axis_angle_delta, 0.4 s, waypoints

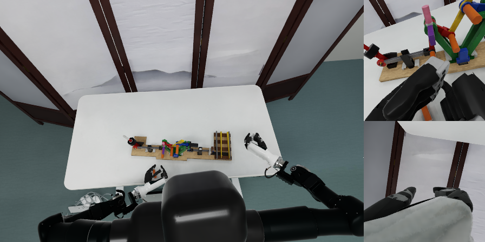R 391 -347 219, 94 -18 -29, 13 97 -18, 26, tips -18 139 186, -14 181 189, -25 143 149, -46 148 144, -68 151 138. L 302 113 97, 89 -1 -45, -15 -95 -28, 23, tips 44 120 189, 45 183 194, 49 130 149, 69 135 140, 89 138 130. Camera -7 12 1143, 47 -3 -88, -7 -100 0

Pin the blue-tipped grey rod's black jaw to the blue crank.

right position: 0.0 0.0 0.0; gripper: 2.7; thumb: 0.0 0.1 0.0; index: 0.0 0.0 0.0; middle: 0.0 0.0 0.0
left position: -1.5 2.4 -3.6; rotation: -0.43 0.64 0.64 28.4; gripper: 2.9; thumb: 0.0 0.0 0.0; index: 0.0 -0.1 0.0
